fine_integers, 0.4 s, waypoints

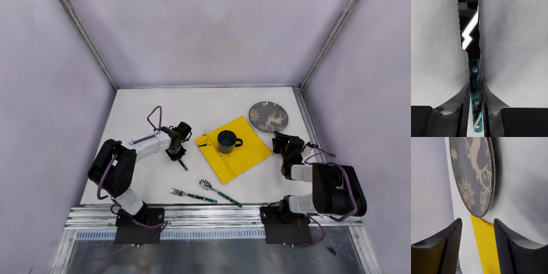R 353 -324 64, 88 -19 -42, -44 -3 -90, 38. L 272 166 16, 27 19 -94, 60 -80 1, 13. Camera -110 14 855, 51 1 -86, -1 -100 -2
35287,-32414,6408,-15001,16473,-11574,3813,27187,16559,1620,-28493,-9458,-4950,1258

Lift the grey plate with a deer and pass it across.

35362,-32411,6501,-15017,16431,-11614,3738,26543,16910,5626,-28452,-9168,-4766,0
